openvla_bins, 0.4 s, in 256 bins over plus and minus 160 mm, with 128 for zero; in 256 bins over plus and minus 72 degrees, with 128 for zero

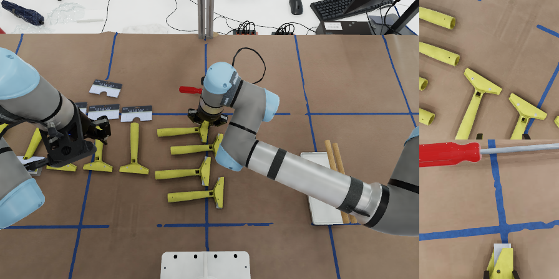R -18 -54 834, -15 31 94, 98 17 10, 27. L -304 12 609, -2 36 93, -90 39 -17, 44. Camera 779, 2 -37 -93

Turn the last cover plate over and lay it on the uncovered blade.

130 121 111 128 128 128 123 128 128 128 128 128 128 128
